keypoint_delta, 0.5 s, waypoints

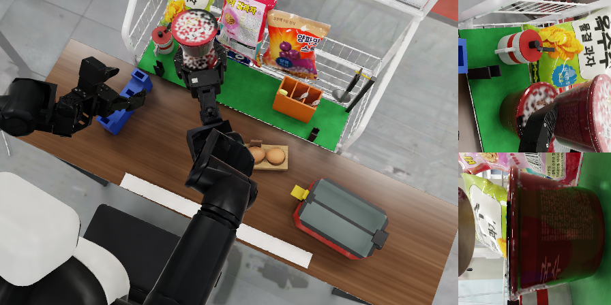R -84 1091 577, -18 20 96, -98 1 -19, 85. L -246 1083 466, 44 64 64, 82 1 -57, 92. Camera 1249, 0 97 24, 100 0 0

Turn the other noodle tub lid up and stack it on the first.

R498520502495500499504497501 L500500500504500497496500503
